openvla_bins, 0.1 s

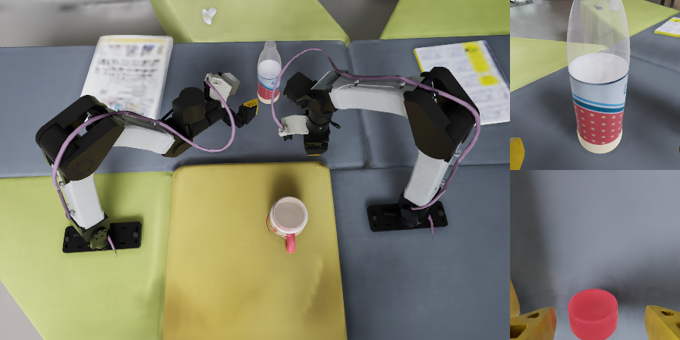R 163 -86 949, 1 37 93, -2 -93 37, 53. L -37 -211 897, 69 -58 43, 71 65 -28, 94. Camera 885, -2 -38 -93

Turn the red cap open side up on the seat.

128 128 128 128 128 128 147 128 128 128 128 128 128 255
